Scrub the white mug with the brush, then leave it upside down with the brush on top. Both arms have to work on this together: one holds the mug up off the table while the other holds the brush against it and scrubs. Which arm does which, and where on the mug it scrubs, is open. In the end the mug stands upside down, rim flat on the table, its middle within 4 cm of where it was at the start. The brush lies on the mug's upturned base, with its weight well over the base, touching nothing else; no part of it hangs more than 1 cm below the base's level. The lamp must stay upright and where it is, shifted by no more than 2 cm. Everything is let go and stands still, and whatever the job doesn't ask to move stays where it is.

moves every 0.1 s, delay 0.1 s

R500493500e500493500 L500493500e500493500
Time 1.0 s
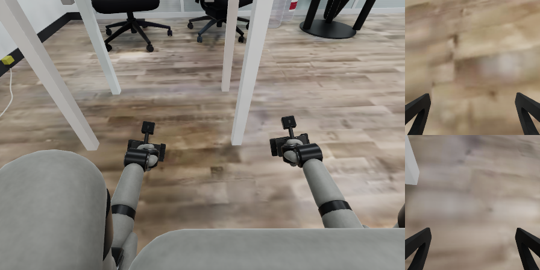C546 R581653386513563576598478501089e571603268 L443658383489567573598519498090e453604267

R501488499e500486500 L499485500e499486500
R501482499e500480500 L499479500e499480500
R500479499e500478500 L499478500e500478500
R500479499e500478500 L499477501e500477500
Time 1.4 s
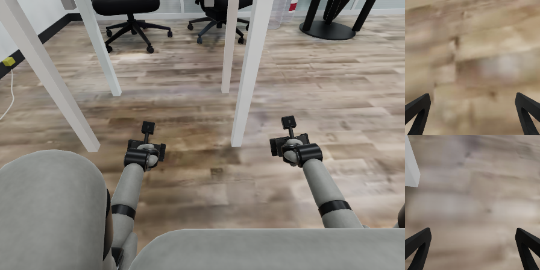C546 R583650390513563576598478501089e574600271 L445655386489567573598519498090e455601269

R500479499e500477500 L499477500e500477500
R500479499e500478500 L499477500e500477500
R500478500e500478500 L499477500e500477500
R500479500e500478500 L499477501e499477500
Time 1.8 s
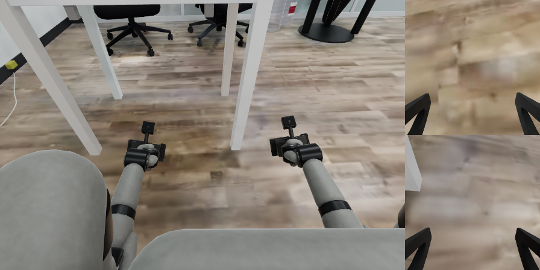C546 R583651386513563576598478502089e574601268 L445656382488567573598519499090e455601265

R500479499e500478500 L500477501e499477500
R500478500e500478500 L499477500e500477500
R500478500e500477500 L499477500e500477500
R501478499e500477500 L499477500e500477500
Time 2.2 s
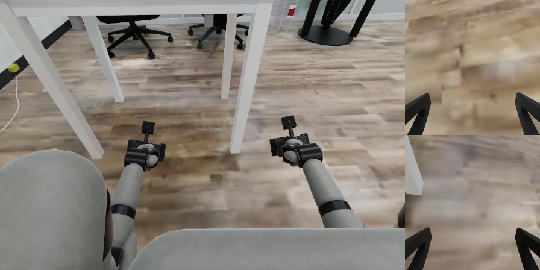C546 R582651384514563576598478500089e571601265 L444655382490567573598519497090e452601265

R501478500e500477500 L499477500e500477500
R500478500e500478500 L500477500e500477500
R500479499e500478500 L500477500e500478500
R500479499e500478500 L499477501e500478500
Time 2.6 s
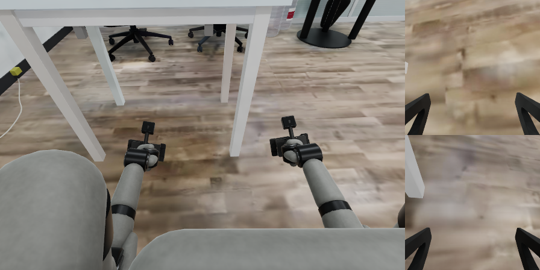C546 R582652381514563576598478500089e571603262 L444657378490567573598519497090e452603262

R500478499e500478500 L499477501e499477501
R500478500e500478500 L500477500e500477500
R500479500e500477500 L499477500e500477500
R500479499e500478500 L499478500e500477500
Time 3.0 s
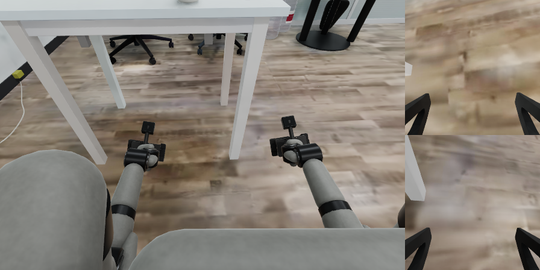C547 R585656383514563576598478500089e574606265 L447660381490567574598519497090e455606265

R501478499e500478500 L499477500e499477500
R500478499e500478500 L499477500e499477500
R500479499e500478500 L499477500e500477500
R500479500e500478500 L499477500e500477500
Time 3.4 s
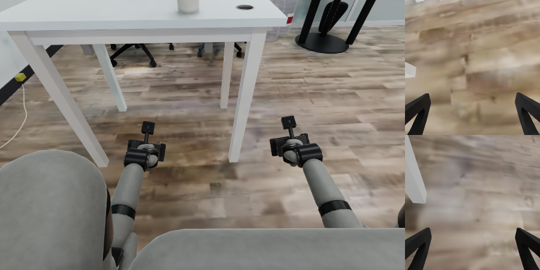C547 R582652384513563576598478501089e572602265 L444657381489567573598519498090e453602264

R500479499e500478500 L499477500e499477500
R500478499e500478500 L499477500e500477500
R501478499e500477500 L499477500e500477500
R501479499e500478500 L499478500e500477500
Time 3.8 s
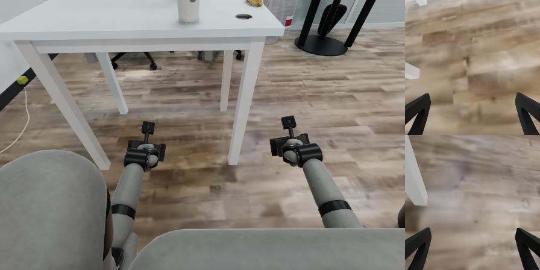C546 R588654386513563576598478501089e578604268 L450659383489567573598519498090e459604267

R500479499e500478500 L499477500e499478500
R500479499e500478500 L499477500e499478500
R500479499e500478500 L499478500e500477500
R500479500e500477500 L499477500e500477500
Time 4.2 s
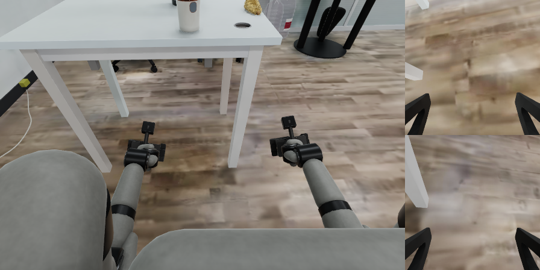C545 R583650390512563576598478502089e575600271 L445655385488567573598519499090e456600268

R500479499e500477500 L499477500e499477500
R501478500e500478500 L499477500e499477500
R501478500e500478500 L499477500e500477500
R500478499e500478500 L499477500e500477500
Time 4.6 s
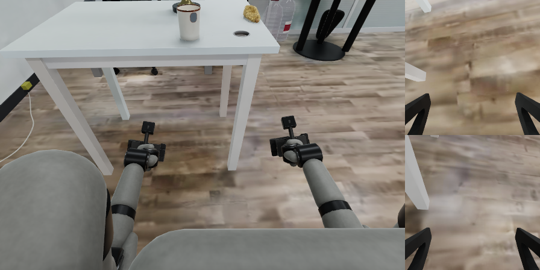C546 R584651385514563576598478501089e573602266 L445656382489567573598519497090e454602266

R500478499e500478500 L499477500e499477500
R500479499e500478500 L499477500e499477500
R500479500e500478500 L499477500e500477500
R500478500e500477500 L499478500e500477500
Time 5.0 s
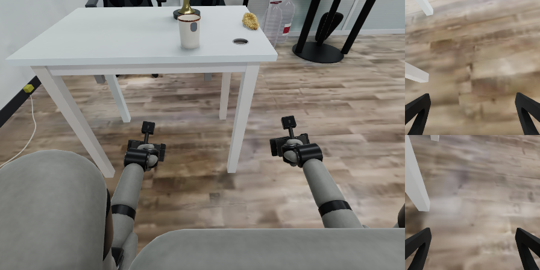C546 R582653387513563576598478501089e573603268 L444658383489567573598519498090e454603267

R500478500e500478500 L499477500e500477500
R500478499e500478500 L499477500e499477500
R500478500e500478500 L499477500e499477500
R500479499e500478500 L499477500e500477500
